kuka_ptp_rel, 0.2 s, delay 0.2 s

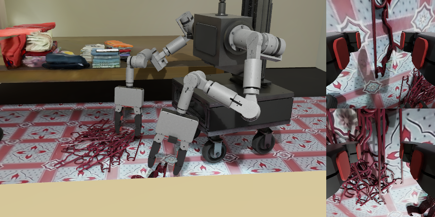R joints 146 -79 19 68 54 -81 -3, 480 -256 85, 8 8 -99, -82 58 -2, 106. L joints -104 -68 131 -116 -23 96 -112, 455 332 144, 24 -14 -96, 84 -46 27, 106. Camera 946 1678 964, -32 -88 -34, -94 34 0

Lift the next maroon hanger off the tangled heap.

R: PTP_REL {A1 -0.15, A2 -0.06, A3 -0.10, A4 -0.67, A5 -0.02, A6 0.45, A7 -0.50}
R: GRIP(86.6)
L: GRIP(105.5)
